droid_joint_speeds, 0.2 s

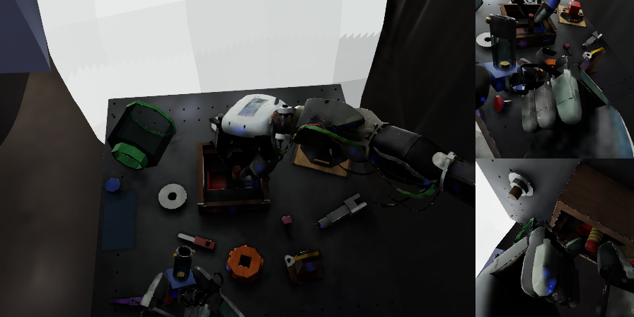R joints -19 -87 90 74 -16 -129, 506 3 52, -46 62 -63, -80 -60 -1, 18, tips 41 91 64, 42 47 70, 23 74 2, 36 73 -13, 47 71 -29. L joints 68 -59 18 149 56 46, 310 107 118, 89 30 -34, 19 -93 -32, 32, tips 35 -100 77, 32 -40 80, 25 -73 17, 41 -70 5, 56 -67 -8. Camera 160 47 690, 50 -6 -86, -13 -99 0

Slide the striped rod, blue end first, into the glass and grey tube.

[0.01, 0.01, -0.04, -0.15, 0.06, 0.14, 0.88, 0.000, 0.000, 0.000, 0.000, 0.000, 0.000, 0.000, 0.000, 0.000, 0.000, 0.000, 0.000, 0.000, 0.000, 0.000, 0.00, 0.00, 0.00, 0.00, 0.00, 0.00, 1.00, 0.000, 0.000, 0.000, 0.000, 0.000, 0.000, 0.000, 0.000, 0.000, 0.000, 0.000, 0.000, 0.000, 0.000, 0.000]
